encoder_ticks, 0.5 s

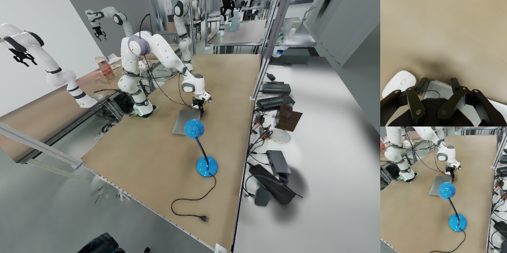R joints 18 30 -3 -121 3 151 -20, 556 145 5, 0 0 -100, 55 -83 0, 63. Camera 881 -598 745, -36 56 -75, 90 41 -12
2254,2389,2008,667,2080,3769,1820,63

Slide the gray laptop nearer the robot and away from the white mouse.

2248,2379,2009,648,2081,3781,1812,63
